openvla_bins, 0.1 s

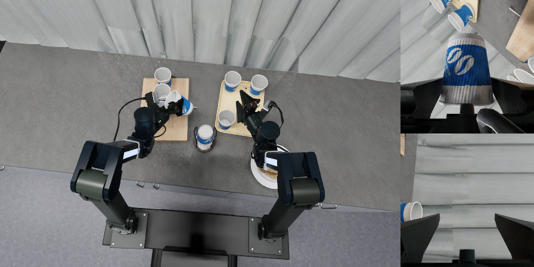R 148 -131 838, -41 -86 30, 1 -33 -94, 83. L -95 -121 877, 52 -65 55, -68 8 73, 72. Camera 1002, 1 -33 -94

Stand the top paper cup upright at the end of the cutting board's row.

130 128 128 128 128 128 254 114 142 133 134 99 143 211
